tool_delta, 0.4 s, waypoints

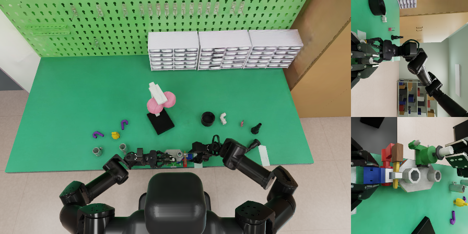R 83 1223 352, -68 74 -1, -2 0 100, 32. L -27 1109 308, 100 1 2, 2 0 -100, 12. Camera 1248, 0 89 45, 100 0 0

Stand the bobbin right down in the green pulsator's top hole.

R500500500500500500486 L487500500500500500488
